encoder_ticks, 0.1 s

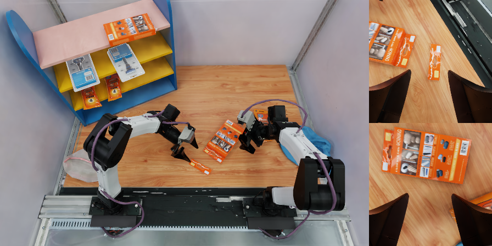R joints -2 76 42 -32 -37 -54, 268 -232 80, 32 60 -73, 87 -49 -1, 83. L joints -34 108 62 -30 66 71, 208 -3 75, -43 -81 -40, -89 44 6, 69. Camera -159 2 961, 50 3 -86, 1 -100 -3
2031,2918,2525,1688,1629,1435,83,1661,3272,2749,1709,2796,2861,69

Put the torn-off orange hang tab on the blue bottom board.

2031,2918,2525,1688,1629,1435,84,1655,3305,2751,1681,2860,2957,70
